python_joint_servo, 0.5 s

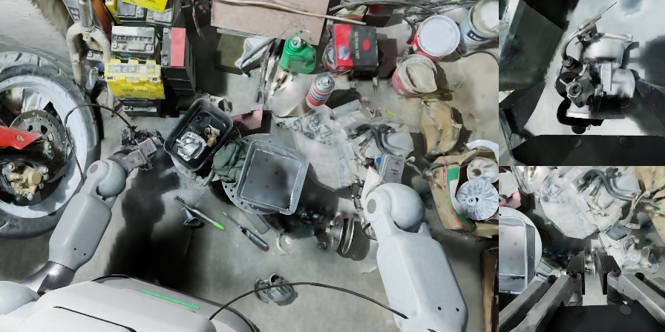R joints 88 31 -141 109 136 -41 21, 445 -373 420, 24 3 -97, 9 -100 -1, 15. L joints 70 -81 -26 -81 45 29 31, 447 242 32, 52 -1 -85, -63 -68 -38, 100. Camera 256 -147 1624, 13 3 -99, 29 -96 0
right.servo_j([1.530, 0.547, -2.469, 1.900, 2.367, -0.712, 0.365])
right.gripper.move(0.015)
left.servo_j([1.220, -1.408, -0.450, -1.416, 0.783, 0.499, 0.545])
left.gripper.move(0.100)

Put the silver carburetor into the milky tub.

right.gripper.move(0.014)
left.servo_j([1.219, -1.397, -0.435, -1.415, 0.762, 0.505, 0.533])
